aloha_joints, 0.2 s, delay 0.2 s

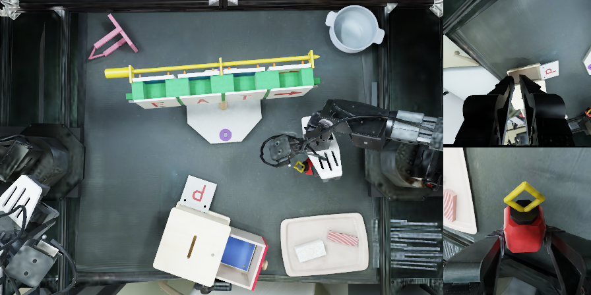R joints -18 -6 39 24 70 -38, -9 -228 95, -43 -10 -90, 88 15 -44, 36. L joints -34 -38 22 1 91 -2, -99 306 292, -14 -20 -97, 84 -55 0, 5. Camera 4 -9 862, 4 1 -100, 0 -100 -1
[-0.591, -0.667, 0.392, 0.011, 1.586, -0.028, 0.08, -0.319, -0.097, 0.685, 0.423, 1.230, -0.668, 0.58]

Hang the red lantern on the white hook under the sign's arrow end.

[-0.591, -0.663, 0.392, 0.011, 1.589, -0.030, 0.07, -0.793, -0.272, 0.883, 0.639, 1.262, -1.390, 0.00]
